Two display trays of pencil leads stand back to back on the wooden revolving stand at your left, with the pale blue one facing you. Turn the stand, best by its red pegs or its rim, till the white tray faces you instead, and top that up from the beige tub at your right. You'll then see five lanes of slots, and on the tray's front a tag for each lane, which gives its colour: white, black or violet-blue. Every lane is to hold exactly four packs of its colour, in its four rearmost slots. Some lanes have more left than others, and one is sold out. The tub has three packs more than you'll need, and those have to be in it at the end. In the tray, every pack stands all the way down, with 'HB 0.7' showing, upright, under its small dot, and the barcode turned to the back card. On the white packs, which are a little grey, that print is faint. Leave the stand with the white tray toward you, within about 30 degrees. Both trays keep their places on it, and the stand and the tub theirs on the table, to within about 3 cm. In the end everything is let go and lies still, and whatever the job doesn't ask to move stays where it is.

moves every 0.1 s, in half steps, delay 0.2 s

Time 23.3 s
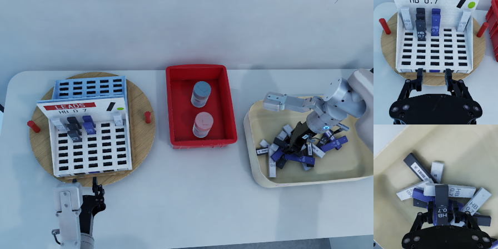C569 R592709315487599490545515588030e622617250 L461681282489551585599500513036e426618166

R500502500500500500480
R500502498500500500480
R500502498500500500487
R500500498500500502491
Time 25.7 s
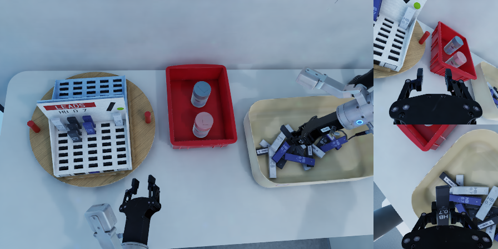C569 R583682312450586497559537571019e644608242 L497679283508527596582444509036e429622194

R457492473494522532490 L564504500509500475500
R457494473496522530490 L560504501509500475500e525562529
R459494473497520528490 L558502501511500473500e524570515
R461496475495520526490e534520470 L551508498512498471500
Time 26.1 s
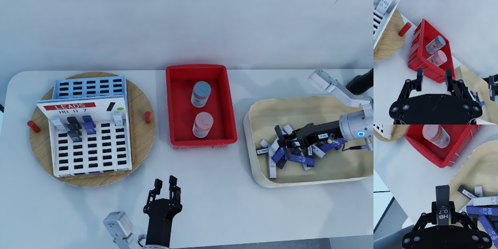C569 R574678308432573506561552561019e654613236 L509678284512517598570429504036e434631204

R460496477497520526490e530518471 L551508496512500471500
R465498476497520524490 L547506498512498471500
R467498476495520526490 L541510497510496469500
R468496478495518526490 L539510497510496467500
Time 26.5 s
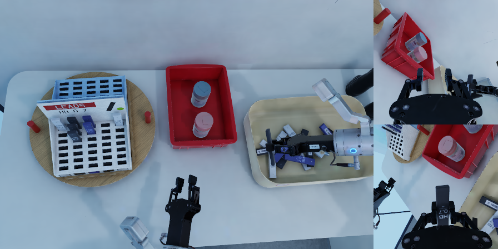C569 R564676304420557517557565549019e661619230 L521677284514503599552415495036e440649202

R470498480497520526490 L535512496510496467500
R470498480497520526490 L532510498512496465500
R472502479495520528490 L531510498512496465500
R474500481495520528490 L529508497512496465500
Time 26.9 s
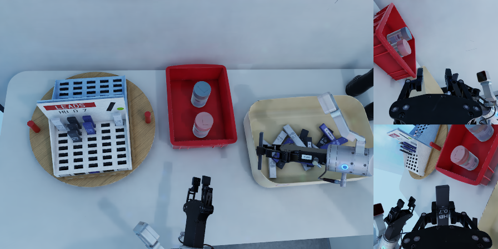C569 R559674302414544527551575542019e665623225 L528677284513491599533407488036e448663195

R478502481495522528490 L528506499512496467500e569572430
R478500483494522530490 L524508499512496471500e574568424
R488506486496512518490e504532484 L508514497504496482500
R487506488496512516490e502534484 L508512499502498484500
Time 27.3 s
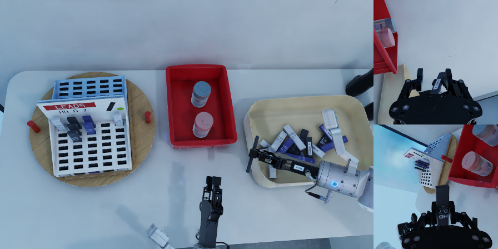C569 R554673300412526541540586532019e667628221 L534676284508478597511403477036e459675186

R489498493498516520490 L512500501508498483500
R488504486496512518490 L512504501506498487500e549526460
R487504490496510516490 L510506501504498486500e549524460
R487500492498514518490 L506508499504496484500
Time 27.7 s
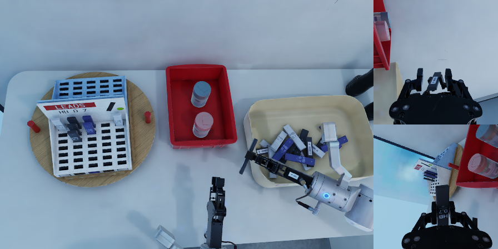C569 R552673299414515549532591527019e667634219 L537677284505473596500404473036e469682178

R487500490498510516490 L508506499503498488500
R487502488496508514490e493534487 L508504501503498490500
R487498492496512516490e492540485 L508500501505498489500e539512480
R489504491497506512490 L506502501503498492500e530510484
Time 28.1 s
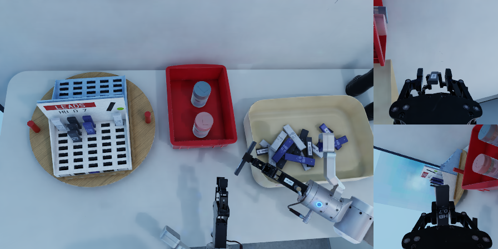C569 R550672298418507557524594524019e666639217 L538677284501470595492405470036e476685174

R493506491 L500504500
hold
hold
hold
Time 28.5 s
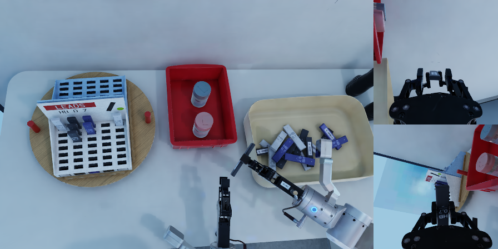C569 R549672297418504558521595523019e666642216 L539677284500469595489405470036e479686173

L507496509502500502493
L514492514504500502493
L518490514504500502495
L511494507
L509494507
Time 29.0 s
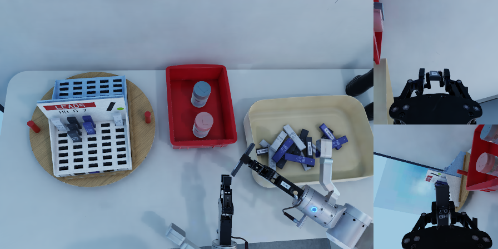C569 R549672297418504558521595523019e666642216 L541676286500468595491406468029e480686175

L511494509502500502500
L513492510e516504500
L513494510e518504498
L511498509500500502500
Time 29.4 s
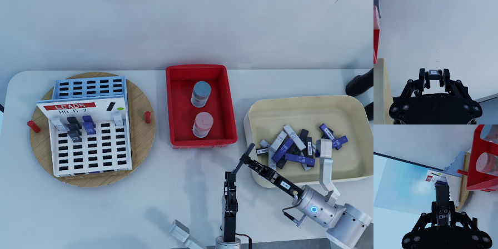C569 R549672297418504558521595523019e666642216 L543675288501467594492406467029e482686176

L507498505
L502496502
hold
L502498500502500500480
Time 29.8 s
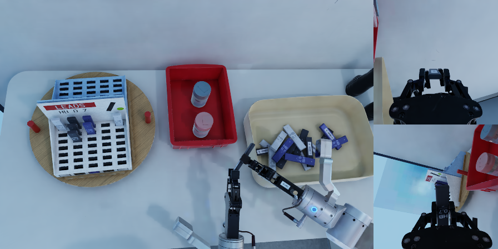C569 R549672297418504558521595523019e666642216 L544675289501467594493406467029e484687176

L502498500502500500480
L502500500500500500487
L500498500500500500491
L500498500500500500491
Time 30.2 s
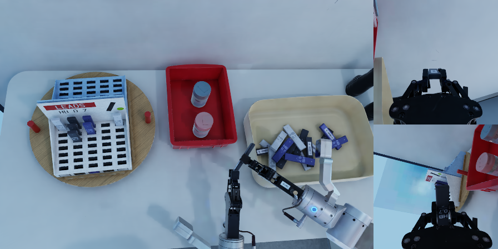C569 R549672297418504558521595523019e666642216 L544675289501467594493406467019e484687176

L500500500500500500491
hold
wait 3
R500500500500500500514
R500500500500500500513
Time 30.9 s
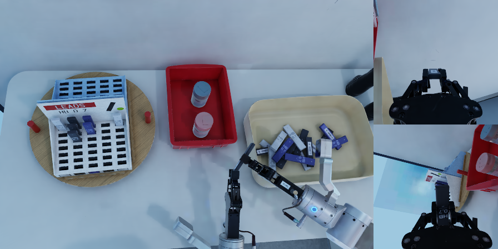C569 R549672297418504558521595523020e666642216 L545675289501467594493406467019e484687176

R500500500500500500510
hold
hold
hold
